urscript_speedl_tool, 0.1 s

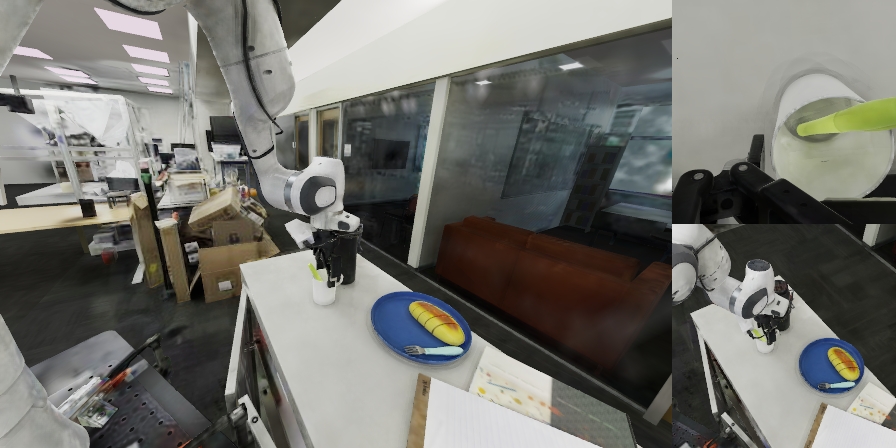R -18 379 599, -1 100 0, -41 -1 91, 88. Camera 446, 1 32 95, 100 -4 0

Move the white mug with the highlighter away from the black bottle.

speedl(in_tool([0.001, -0.002, 0.006, 0.00, 0.00, 0.00]), a=5)
rq_move(0)
